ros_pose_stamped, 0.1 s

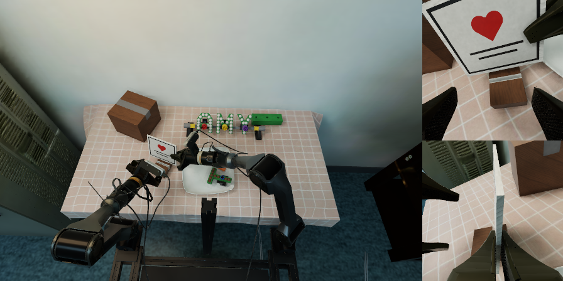R 309 150 116, 27 89 -38, 89 -38 -25, 4. L 254 241 111, 79 -19 -58, -41 -86 -29, 85. Camera -190 -1 1019, 54 -1 -84, 1 -100 2
right_pose: {position: {x: 0.3092, y: 0.1497, z: 0.1158}, orientation: {x: -0.727, y: -0.401, z: -0.399, w: 0.389}}
right_gripper: {position: 0.0038}
left_pose: {position: {x: 0.2544, y: 0.2405, z: 0.1112}, orientation: {x: -0.850, y: 0.259, z: -0.458, w: 0.028}}
left_gripper: {position: 0.0852}

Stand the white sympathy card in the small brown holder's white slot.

right_pose: {position: {x: 0.3088, y: 0.1501, z: 0.1132}, orientation: {x: -0.728, y: -0.400, z: -0.398, w: 0.389}}
right_gripper: {position: 0.0000}
left_gripper: {position: 0.0858}
